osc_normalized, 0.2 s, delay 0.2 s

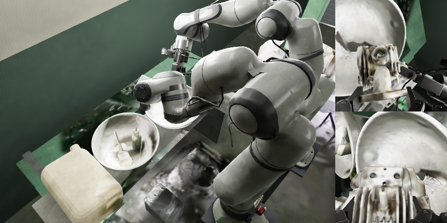R 565 -77 167, -30 61 -73, 15 -73 -67, 75. L 501 48 250, 29 -69 -66, 68 -35 65, 65. Camera -53 671 1070, 44 -48 -76, -74 -67 0

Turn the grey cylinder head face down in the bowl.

[-0.010, -0.005, 0.000, 0.006, -0.049, -0.045, 0.20, 0.004, 0.006, -0.007, -0.050, -0.001, -0.086, -0.94]
